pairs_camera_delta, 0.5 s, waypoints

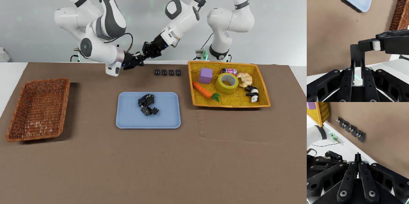R -66 -201 1061, 57 3 82, -73 48 49, 2. L -57 -238 1082, -74 49 46, -61 -21 -77, 15. Camera 868, 2 -58 -81

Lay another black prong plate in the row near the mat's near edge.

R: position x=-2 y=+1 z=+1 rotation rx=+0.0 ry=+0.1 rz=+0.1 grip=+45 | L: position x=-1 y=-1 z=-1 rotation rx=-0.2 ry=-0.1 rz=+0.1 grip=-15
